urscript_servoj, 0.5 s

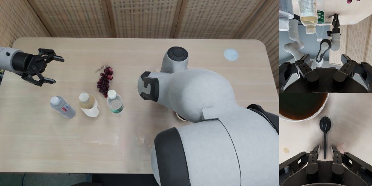R joints 19 28 -11 -127 11 153 112, 536 -186 19, -2 0 -100, -39 92 1, 32. L joints 28 35 -2 -101 -59 68 -82, 518 248 248, -19 -98 -4, 98 -19 0, 85. Camera 194 -69 894, 35 1 -94, 3 -100 0
servoj([0.3268, 0.4851, -0.1889, -2.2203, 0.1882, 2.6675, 1.9464]) # right
rq_move(159) # right
servoj([0.4831, 0.6194, -0.0266, -1.7666, -1.0289, 1.1827, -1.4240]) # left
rq_move(0) # left

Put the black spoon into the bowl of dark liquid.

servoj([0.3266, 0.4852, -0.1888, -2.2226, 0.1869, 2.6719, 1.9453]) # right
rq_move(255) # right
